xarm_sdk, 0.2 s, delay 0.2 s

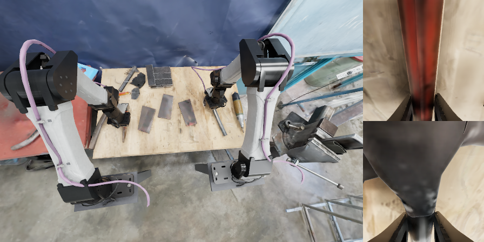R 336 -270 26, -13 -10 -99, 24 -97 7, 23. L 286 239 19, -11 -3 -99, -11 -99 4, 19. Camera 55 -1 754, 29 -9 -95, -12 -99 6
right.set_servo_cartesian([335.6, -270.0, 26.4, 175.9, 8.7, 13.2])
right.set_gripper_position(220)
left.set_servo_cartesian([285.7, 239.2, 19.1, 177.7, 6.0, -6.7])
left.set_gripper_position(181)

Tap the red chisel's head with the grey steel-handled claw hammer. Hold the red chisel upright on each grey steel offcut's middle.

right.set_servo_cartesian([340.9, -294.3, 23.4, 165.9, 8.9, 11.7])
right.set_gripper_position(0)
left.set_servo_cartesian([279.1, 246.8, 16.1, 179.8, 7.9, -5.2])
left.set_gripper_position(0)
